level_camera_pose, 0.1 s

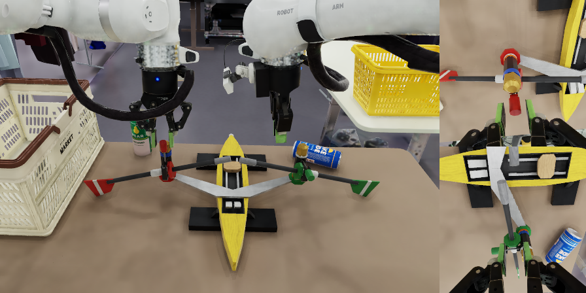R 140 392 634, 10 100 -1, -1 1 100, 27. L -125 418 640, -1 98 -21, 100 1 2, 32. Camera 585, 1 56 83, 100 -2 0
R535598409510600499499501600027 L469605410499598479600501502032

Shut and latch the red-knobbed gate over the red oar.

R535598408510600499499501600027 L469605410500598480600500502000
